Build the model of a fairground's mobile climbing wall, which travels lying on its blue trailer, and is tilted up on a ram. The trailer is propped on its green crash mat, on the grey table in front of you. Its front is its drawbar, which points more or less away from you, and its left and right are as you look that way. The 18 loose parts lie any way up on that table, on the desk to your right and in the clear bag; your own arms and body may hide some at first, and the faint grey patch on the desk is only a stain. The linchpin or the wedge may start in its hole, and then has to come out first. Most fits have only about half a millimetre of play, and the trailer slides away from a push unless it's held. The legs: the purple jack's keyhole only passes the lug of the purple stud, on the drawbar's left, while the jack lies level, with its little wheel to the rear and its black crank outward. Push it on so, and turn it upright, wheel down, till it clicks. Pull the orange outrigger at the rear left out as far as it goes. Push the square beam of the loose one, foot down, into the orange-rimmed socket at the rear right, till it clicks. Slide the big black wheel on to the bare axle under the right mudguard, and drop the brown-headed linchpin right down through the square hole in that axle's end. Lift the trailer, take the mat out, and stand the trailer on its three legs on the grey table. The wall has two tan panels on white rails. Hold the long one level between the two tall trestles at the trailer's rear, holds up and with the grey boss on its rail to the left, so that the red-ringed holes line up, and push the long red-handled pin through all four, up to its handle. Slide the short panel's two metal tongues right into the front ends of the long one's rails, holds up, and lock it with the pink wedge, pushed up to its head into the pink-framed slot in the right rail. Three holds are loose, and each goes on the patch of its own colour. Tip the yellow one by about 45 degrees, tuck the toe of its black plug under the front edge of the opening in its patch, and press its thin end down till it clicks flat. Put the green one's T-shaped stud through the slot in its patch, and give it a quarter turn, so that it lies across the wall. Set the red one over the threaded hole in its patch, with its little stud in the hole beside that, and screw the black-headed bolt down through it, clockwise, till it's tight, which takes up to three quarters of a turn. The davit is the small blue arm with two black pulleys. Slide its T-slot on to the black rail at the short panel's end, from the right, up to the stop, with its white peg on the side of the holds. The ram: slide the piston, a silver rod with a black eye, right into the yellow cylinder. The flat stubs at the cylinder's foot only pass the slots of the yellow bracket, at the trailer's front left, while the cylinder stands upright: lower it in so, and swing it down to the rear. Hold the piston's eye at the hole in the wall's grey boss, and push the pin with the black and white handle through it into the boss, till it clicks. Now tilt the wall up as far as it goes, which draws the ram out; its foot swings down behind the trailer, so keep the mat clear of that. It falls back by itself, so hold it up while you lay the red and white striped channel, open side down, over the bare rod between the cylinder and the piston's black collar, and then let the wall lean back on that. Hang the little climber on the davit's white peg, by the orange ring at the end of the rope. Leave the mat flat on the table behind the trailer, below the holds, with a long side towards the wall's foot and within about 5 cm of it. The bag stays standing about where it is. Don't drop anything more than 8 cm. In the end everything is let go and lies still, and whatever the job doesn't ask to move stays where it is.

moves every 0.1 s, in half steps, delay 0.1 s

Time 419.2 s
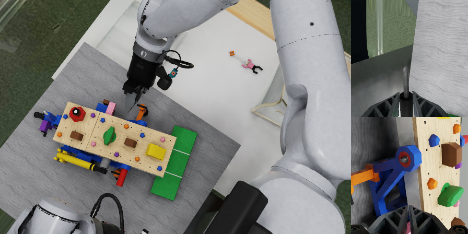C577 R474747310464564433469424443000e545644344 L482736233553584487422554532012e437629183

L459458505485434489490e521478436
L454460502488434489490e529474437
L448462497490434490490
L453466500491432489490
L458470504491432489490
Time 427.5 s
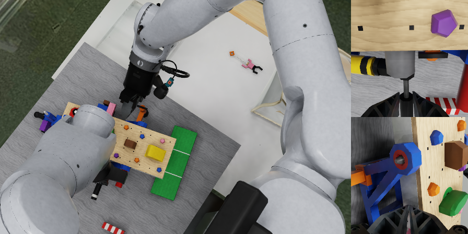C577 R471750305463564432470423444000e542646344 L457753265491596473595499467012e458625242

hold
hold
hold
hold
hold
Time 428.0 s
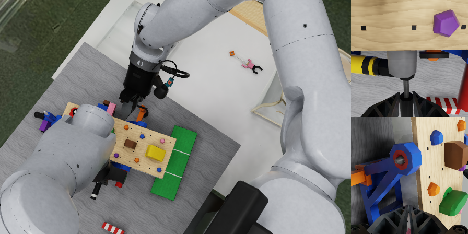C577 R471750305463564432470423444000e542646344 L457753266491596474595500467012e458625242

hold
hold
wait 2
L500496500
L500490500
L500488500503500500490
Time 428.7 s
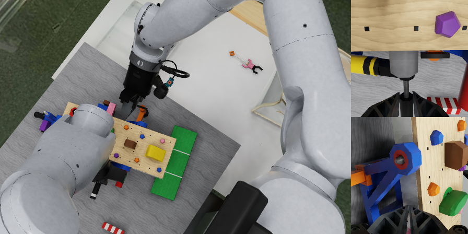C577 R471750305463564432470423444000e542646344 L457752266491596474595500468012e458624242

L500486500e511478498
L500492500e512484504
L497498498
L501500496
hold
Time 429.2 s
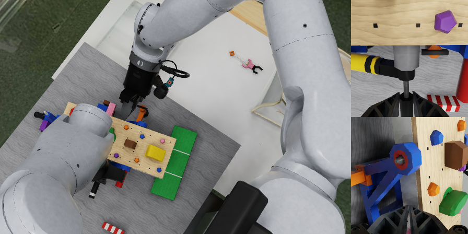C577 R471750305463564432470423444000e542646344 L456750266491596475595500468012e460622242

L503500502
L505502506
L507502507
L507502507
L507502507
L509502509
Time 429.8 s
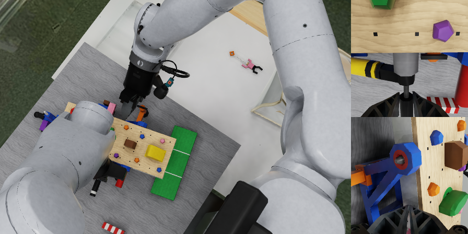C577 R471750305463564432470423444000e542646344 L457750267491596475595500468012e460622243

L505500506
L503500502
hold
hold
L505500506
L507500510
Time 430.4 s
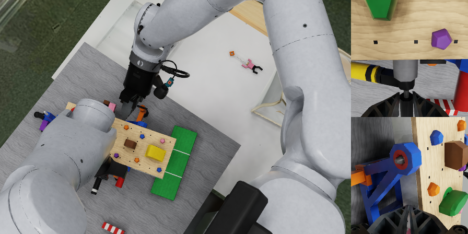C577 R471750305463564432470423444000e542646344 L458750269491596475595500468012e461622243

L506502512
L506502512
L506500512
L506500512
L504500508
